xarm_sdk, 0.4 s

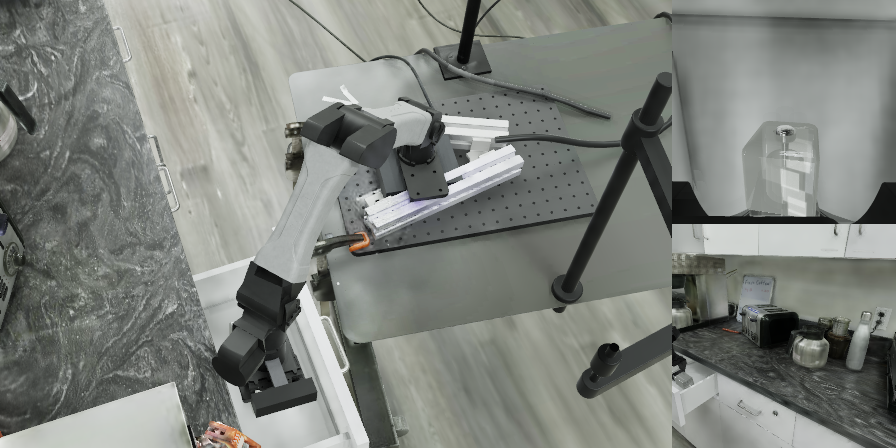R 339 320 86, 10 13 -99, 98 15 12, 44. Camera 321 874 1334, -11 -53 -84, -98 19 0
arm.set_servo_cartesian([339.4, 319.7, 86.3, 172.9, -6.3, 99.2])
arm.set_gripper_position(502)

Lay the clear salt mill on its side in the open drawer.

arm.set_servo_cartesian([330.0, 313.7, 60.9, 175.4, -4.8, 99.5])
arm.set_gripper_position(380)
